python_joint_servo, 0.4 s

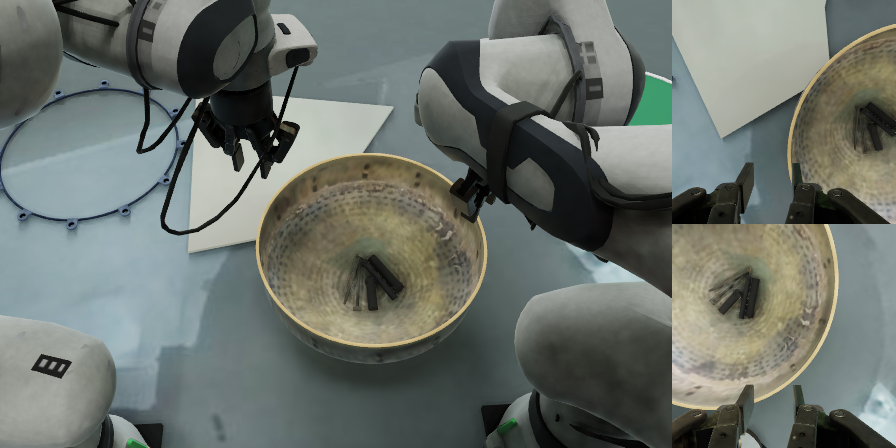R joints 0 -55 21 -168 18 114 -41, 252 -215 236, 1 0 -100, 71 -70 1, 36. L joints -11 -24 -24 -148 -10 126 -7, 334 82 237, 1 1 -100, -34 -94 -1, 35. Camera -225 -5 887, 57 -3 -82, -5 -100 0
right.servo_j([-0.006, -0.955, 0.368, -2.940, 0.317, 1.989, -0.709])
right.gripper.move(0.036)
left.servo_j([-0.197, -0.411, -0.416, -2.591, -0.183, 2.194, -0.125])
left.gripper.move(0.035)

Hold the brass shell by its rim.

right.servo_j([-0.006, -0.940, 0.368, -2.934, 0.319, 1.992, -0.708])
left.servo_j([-0.201, -0.410, -0.416, -2.592, -0.201, 2.194, -0.114])
left.gripper.move(0.036)
